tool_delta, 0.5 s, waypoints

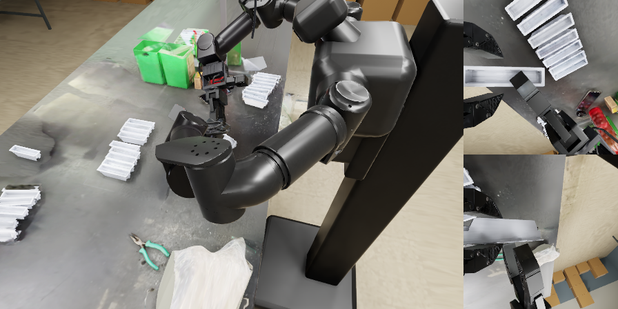R -51 699 762, 5 54 -84, -40 -76 -51, 38. L -38 682 716, 21 73 65, 54 -64 55, 56. Camera 893, 0 73 68, 100 0 0

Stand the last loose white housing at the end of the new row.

R500507500500500500493 L496499508500500500465
